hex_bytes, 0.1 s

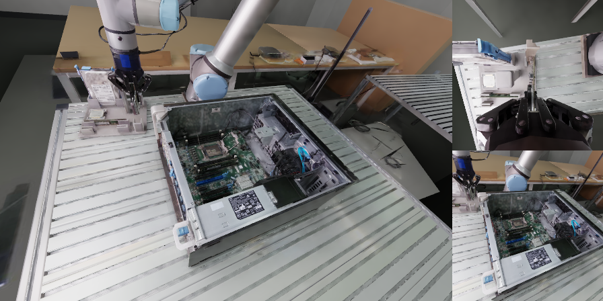R -266 413 571, -2 100 -1, 96 2 29, 16. Camera 518, 12 74 66, 99 -17 0

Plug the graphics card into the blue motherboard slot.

8007FD7B4800800800FFF
